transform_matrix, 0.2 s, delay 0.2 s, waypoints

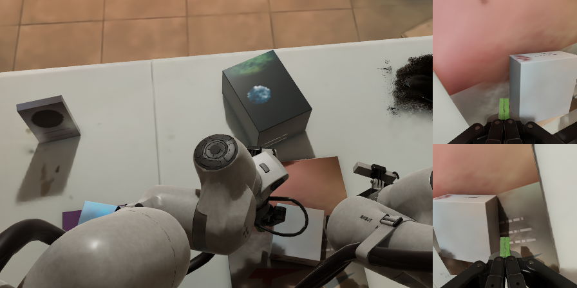R 378 -226 84, 7 27 -96, -25 -93 -28, 0. L 419 -74 83, -8 -27 -96, -25 -93 28, 0. Camera 127 47 1104, 43 -4 -90, -9 -100 0
right matrix: 0.967 -0.246 0.071 0.378 -0.256 -0.929 0.266 -0.226 0.001 -0.276 -0.961 0.084; gripper: 0.000
left matrix: 0.965 -0.251 -0.075 0.419 -0.262 -0.928 -0.265 -0.074 -0.003 0.276 -0.961 0.083; gripper: 0.000

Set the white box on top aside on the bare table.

right matrix: 0.966 -0.245 0.078 0.382 -0.257 -0.928 0.269 -0.221 0.007 -0.280 -0.960 0.056
left matrix: 0.964 -0.255 -0.068 0.420 -0.264 -0.928 -0.264 -0.080 0.004 0.273 -0.962 0.055
